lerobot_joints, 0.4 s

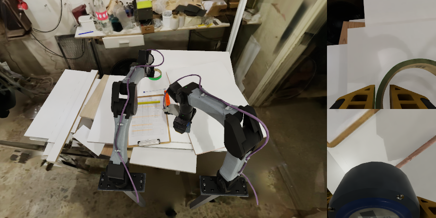R joints 36 101 79 -70 1 -27, 255 -48 103, 0 -3 -100, 89 -45 1, 68. L joints -6 144 123 -26 2 1, 641 159 66, 67 -11 -73, -14 -99 1, 11. Camera -162 37 849, 56 2 -83, 4 -100 0
{"right_j1.pos": 36.2, "right_j2.pos": 100.8, "right_j3.pos": 79.4, "right_j4.pos": -69.9, "right_j5.pos": 1.5, "right_j6.pos": -26.6, "right_grip.pos": 73, "left_j1.pos": -5.9, "left_j2.pos": 143.6, "left_j3.pos": 122.8, "left_j4.pos": -26.4, "left_j5.pos": 2.1, "left_j6.pos": 1.1, "left_grip.pos": 12}

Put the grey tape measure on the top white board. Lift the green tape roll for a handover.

{"right_j1.pos": 25.9, "right_j2.pos": 92.5, "right_j3.pos": 69.5, "right_j4.pos": -66.9, "right_j5.pos": 1.7, "right_j6.pos": -39.5, "right_grip.pos": 29, "left_j1.pos": -5.9, "left_j2.pos": 131.8, "left_j3.pos": 110.2, "left_j4.pos": -22.4, "left_j5.pos": 12.0, "left_j6.pos": 10.0, "left_grip.pos": 0}
